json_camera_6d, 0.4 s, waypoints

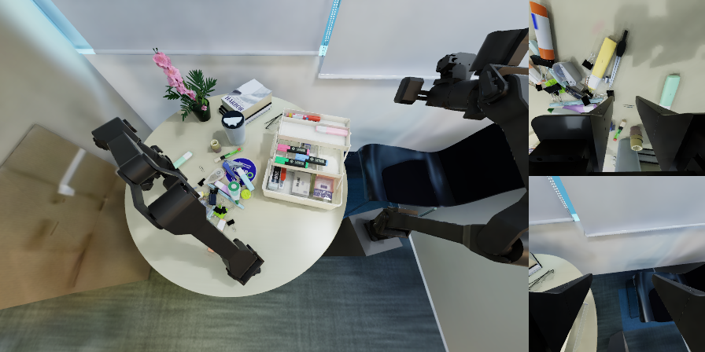R 451 -239 517, 10 -42 90, 99 15 -4, 86. L -306 0 620, 17 37 91, -71 -60 37, 32. Camera 652, 1 -42 -91
{"right": {"position": [0.451, -0.239, 0.517], "rotation": [0.120, -0.896, -0.428, 0.988, 0.149, -0.036], "gripper": 0.086}, "left": {"position": [-0.306, 0.000, 0.620], "rotation": [-0.686, 0.711, -0.159, -0.708, -0.600, 0.373], "gripper": 0.032}}

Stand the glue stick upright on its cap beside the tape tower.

{"right": {"position": [0.451, -0.239, 0.517], "rotation": [0.119, -0.896, -0.428, 0.988, 0.149, -0.036], "gripper": 0.086}, "left": {"position": [-0.284, 0.157, 0.578], "rotation": [-0.798, 0.594, 0.102, -0.518, -0.762, 0.389], "gripper": 0.032}}
